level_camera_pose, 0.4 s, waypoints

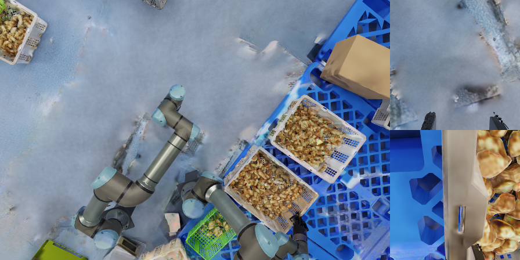R 661 1434 -720, 31 88 37, -77 1 64, 16. L -125 1403 -100, -20 90 -39, -72 13 68, 49. Camera 1749, 1 99 -13, 100 -1 0
R665858070531588537423501564016 L469851225480590461428513568049

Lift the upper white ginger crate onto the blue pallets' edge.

R667859069532588536423502564000 L469851225480590461428513568048
